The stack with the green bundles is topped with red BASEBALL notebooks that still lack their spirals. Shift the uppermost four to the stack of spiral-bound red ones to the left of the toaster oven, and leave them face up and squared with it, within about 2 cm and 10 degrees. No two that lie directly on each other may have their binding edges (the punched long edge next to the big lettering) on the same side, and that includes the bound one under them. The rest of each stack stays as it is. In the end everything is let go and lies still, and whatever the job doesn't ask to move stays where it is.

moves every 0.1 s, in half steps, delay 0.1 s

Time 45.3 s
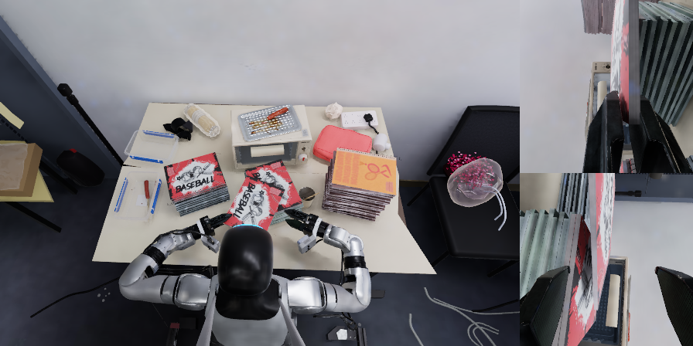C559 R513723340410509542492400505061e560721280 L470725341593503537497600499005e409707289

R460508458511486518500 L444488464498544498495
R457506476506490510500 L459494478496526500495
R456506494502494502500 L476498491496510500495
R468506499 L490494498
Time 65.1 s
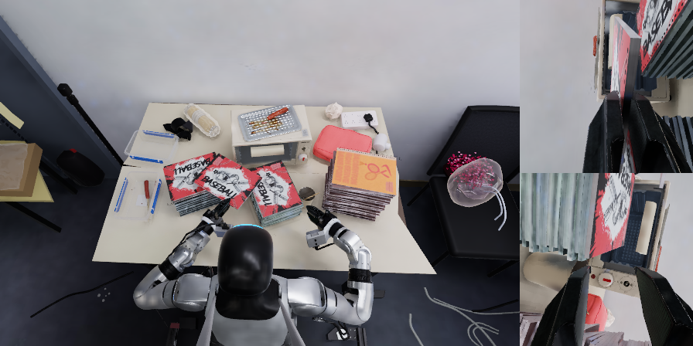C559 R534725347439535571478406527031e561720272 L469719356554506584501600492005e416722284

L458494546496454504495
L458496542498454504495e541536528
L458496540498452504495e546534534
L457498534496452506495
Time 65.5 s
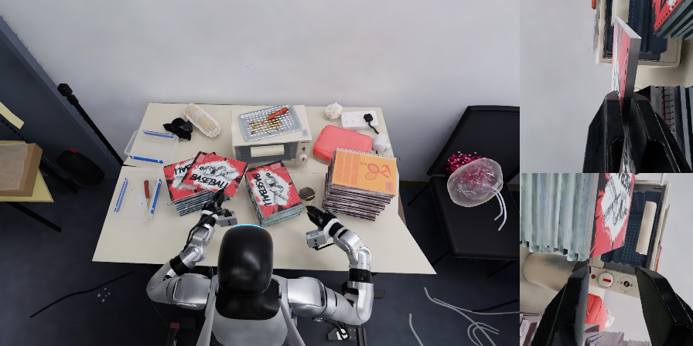C559 R534725347439535571478406527031e561720272 L464719365529509595504599489005e423728290

L457496530496452506495
L459500524496452506495
L461498522498452506495
L463504522498450508495
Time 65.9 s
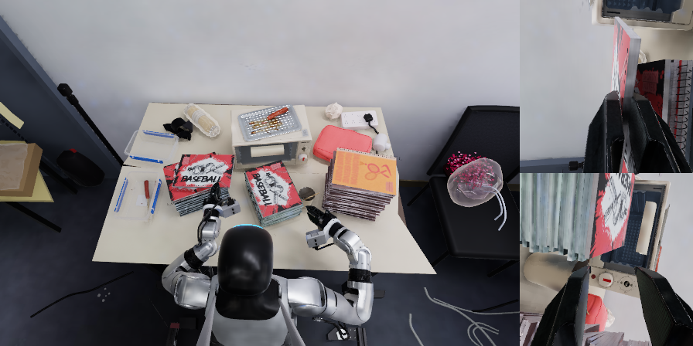C559 R534725347439535571478406527031e561720272 L458719371499515599505599485005e432731299

L467506520498454508495
L476506511500468508495
L482506509502476508495
L490506508504482506495
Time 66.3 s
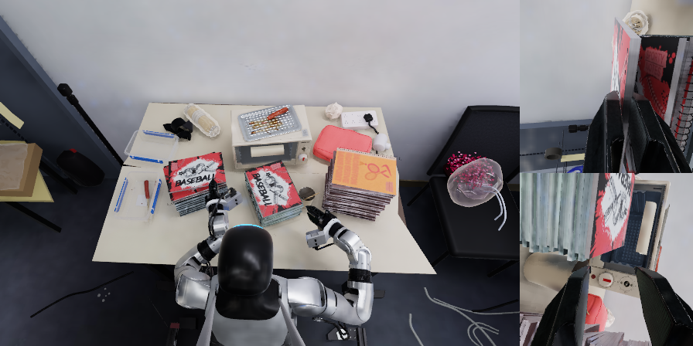C559 R534725347439535571478406527031e561720272 L454721374481517597505599484005e439732304

L494504510504484506495
L494502508504486506495
L496502508504486504495
L496504506504486504495
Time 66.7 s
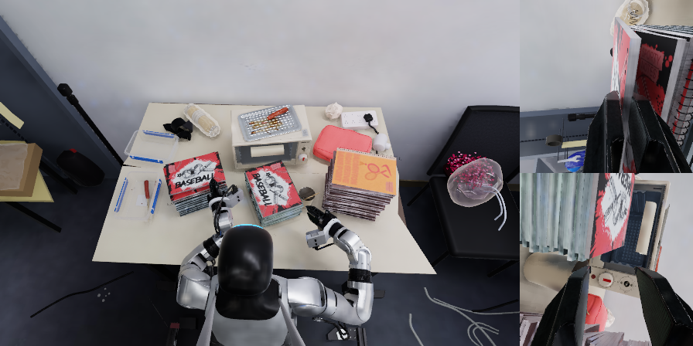C559 R534725347439535571478406527031e561720272 L454723376473517595505599484005e443732305

L494506506504488504495e511492514
L494504502502492504495e501492512
L498502498
L502500496
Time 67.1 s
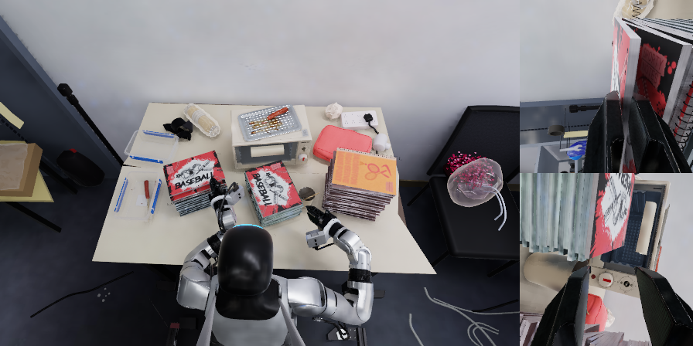C559 R534725347439535571478406527031e561720272 L453724377468515593505599486005e444732307

hold
hold
hold
L500500498488504499514
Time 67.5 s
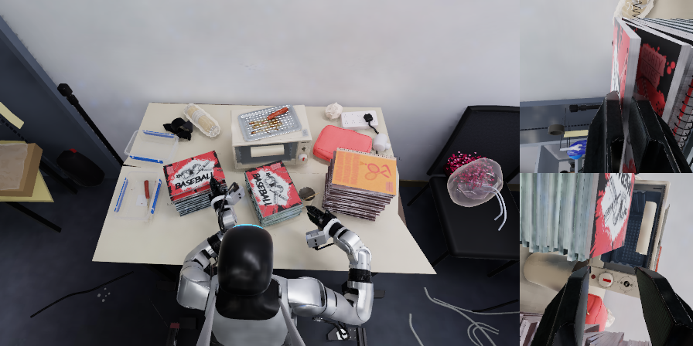C559 R534725347439535571478406527031e561720272 L453724377468515593505599486005e444731308

L500500500476510495513
L502498502470514491509
L502494502471516489500
L506500498471516487500
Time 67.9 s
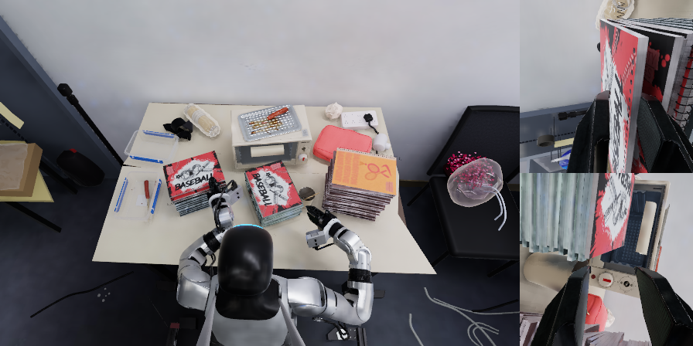C559 R534725347439535571478406527031e561720272 L453725377474532591507595468017e441729309

L508500496475516489500
L517498485486516493500
L523496479496518496500
L527496473502518498500
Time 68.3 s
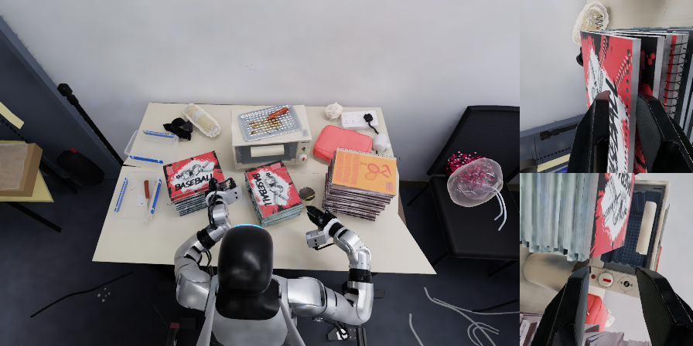C559 R534725347439535571478406527031e561720272 L455725374484543589508590457017e437727310

L527498471502518500500
L519494469508524500500e469502477
L509490470512526501500
L509492472512528499500
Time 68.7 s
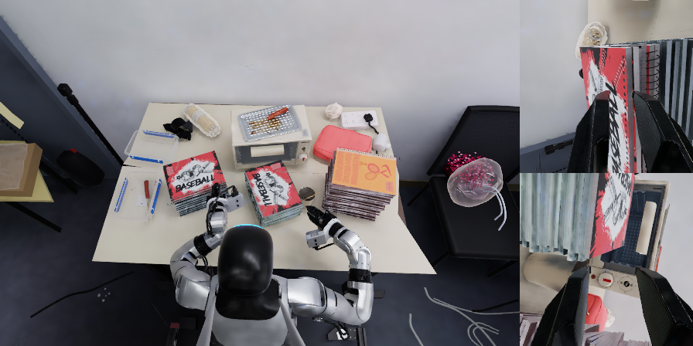C559 R534725347439535571478406527031e561720272 L458725369495541591501591459017e433727306

L511492483508518498500
L507490488508514498500
L501490488508512498500
L499492484508514498500
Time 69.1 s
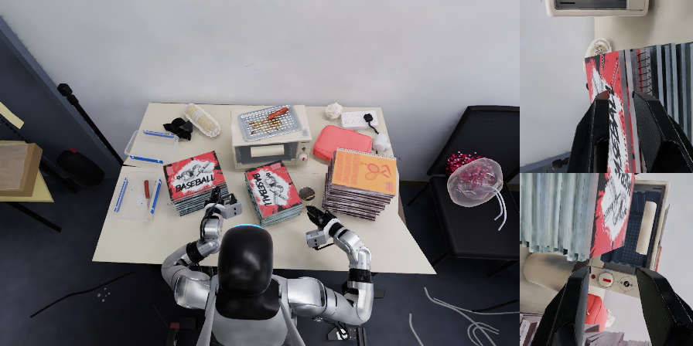C559 R534725347439535571478406527031e561720272 L459725366505537593498593463017e428727301

L501490484510516498500
L501490484510516498500
L501490488508512498500
L502490494506508498500
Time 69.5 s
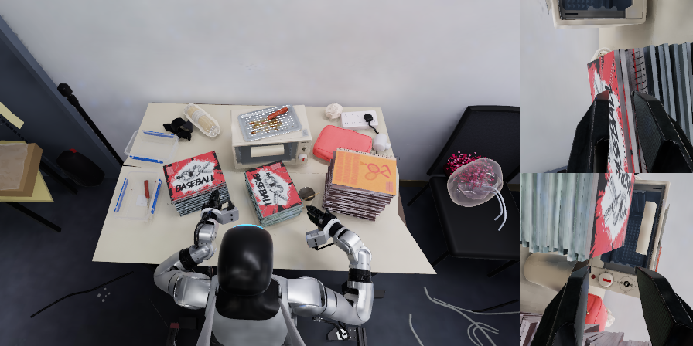C559 R534725347439535571478406527031e561720272 L459724363513534593495594467017e424727297

L500492500
L498496500
L498496500
L496496500
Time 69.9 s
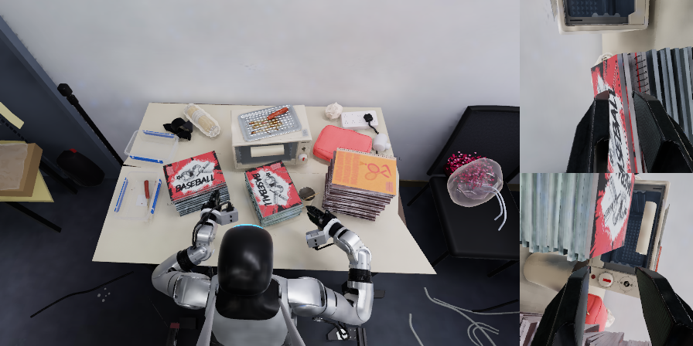C559 R534725347439535571478406527031e561720272 L460723363515532593495595468017e423726296

hold
hold
hold
hold
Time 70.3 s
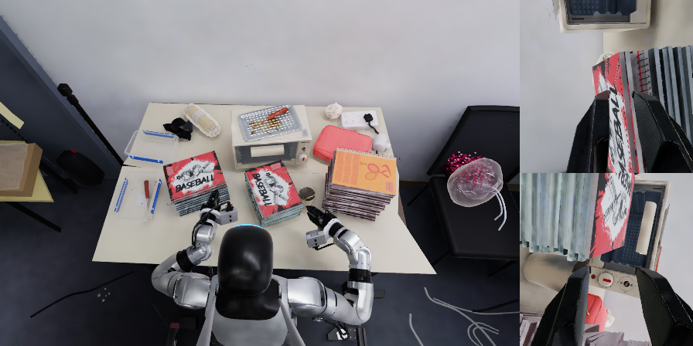C559 R534725347439535571478406527031e561720272 L459723363515532594495595469017e423726296

hold
hold
hold
hold
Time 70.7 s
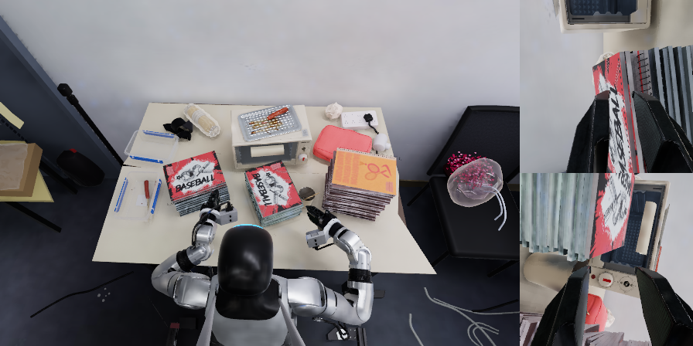C559 R534725347439535571478406527031e561720272 L459723363515532594495595469017e423726296

hold
hold
hold
hold
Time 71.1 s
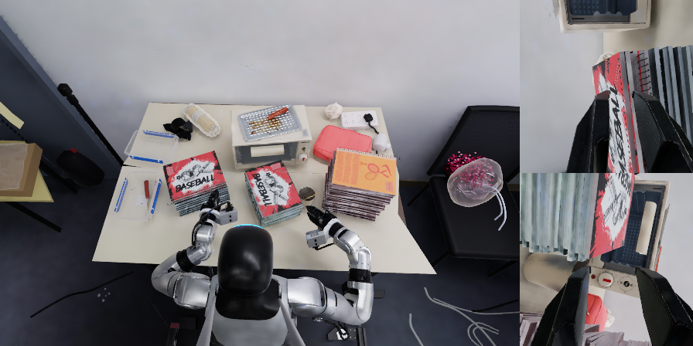C559 R534725347439535571478406527031e561720272 L459723363515532594495595469017e423726296

hold
hold
hold
hold
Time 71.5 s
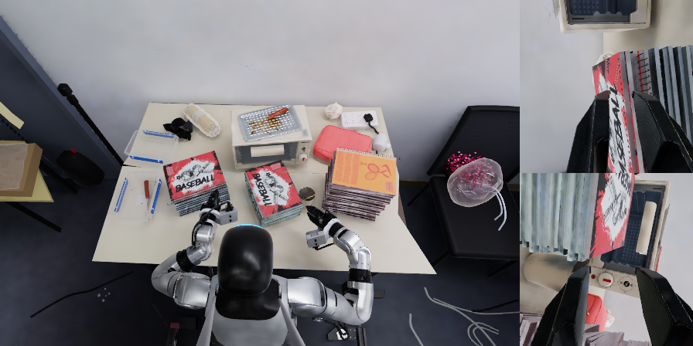C559 R534725347439535571478406527031e561720272 L459723363515532594495595469017e423726296

done
